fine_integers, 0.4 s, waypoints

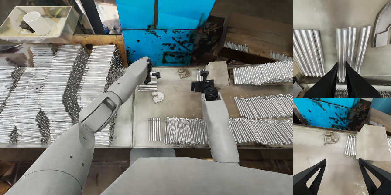R 592 -308 120, 77 -11 -63, 0 -98 17, 89. L 651 67 35, -1 1 -100, -100 -2 1, 20. Base. Head 0 66. Camera 162 59 840, 40 0 -91, 0 -100 -1
59194,-30795,12040,26984,1132,12681,8894,65086,6685,3545,-22467,21945,170,1983,0,0,0,0,11511

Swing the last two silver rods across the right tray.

59194,-30795,12020,26984,1132,12680,8893,65482,6441,3747,-22657,21871,100,1385,-17,12,-3,0,11511
